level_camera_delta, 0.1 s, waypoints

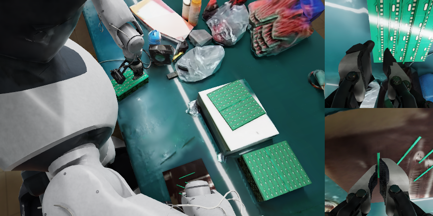R 114 939 48, 0 100 0, -15 0 99, 2. L -124 850 621, 0 100 1, -62 0 79, 10. Camera 968, 0 89 46, 100 0 0

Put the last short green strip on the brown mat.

R501506496500500500498 L500500500500500500501
